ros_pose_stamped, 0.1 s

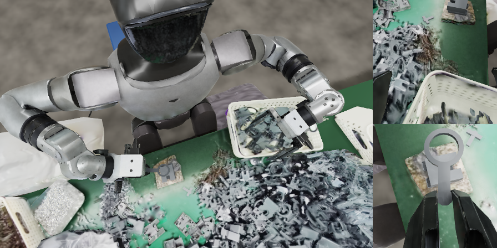R 146 -124 104, 21 59 -78, 95 -32 1, 11. L 179 172 149, 14 -83 -54, -98 -18 1, 81. Camera 211 -34 668, -26 9 -96, 32 95 0
right_pose: {position: {x: 0.1459, y: -0.1240, z: 0.1044}, orientation: {x: -0.767, y: -0.551, z: -0.272, w: 0.187}}
right_gripper: {position: 0.0107}
left_pose: {position: {x: 0.1795, y: 0.1721, z: 0.1487}, orientation: {x: 0.676, y: -0.561, z: 0.364, w: 0.310}}
left_gripper: {position: 0.0814}

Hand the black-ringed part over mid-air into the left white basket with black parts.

right_pose: {position: {x: 0.1501, y: -0.0841, z: 0.1088}, orientation: {x: -0.747, y: -0.571, z: -0.267, w: 0.211}}
right_gripper: {position: 0.0000}
left_pose: {position: {x: 0.1794, y: 0.1721, z: 0.1487}, orientation: {x: 0.677, y: -0.560, z: 0.364, w: 0.310}}
